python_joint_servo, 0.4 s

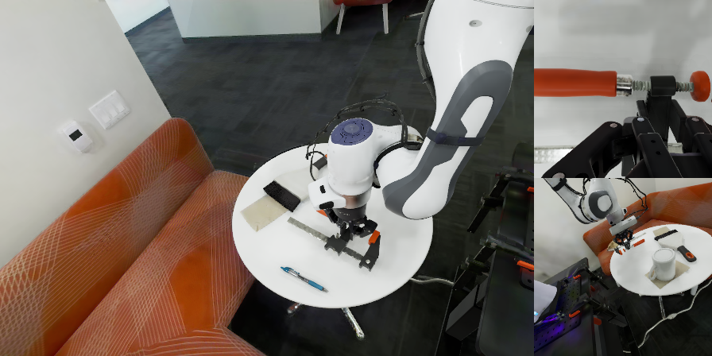R joints 8 38 8 -128 -19 165 -52, 492 163 62, 1 -1 -100, -99 11 -1, 25. Camera 354 528 718, 50 -48 -72, -82 -54 -20
arm.servo_j([0.142, 0.660, 0.131, -2.234, -0.331, 2.881, -0.908])
arm.gripper.move(0.025)

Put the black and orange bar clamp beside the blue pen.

arm.servo_j([0.129, 0.785, 0.154, -2.093, -0.364, 2.855, -0.995])
arm.gripper.move(0.000)
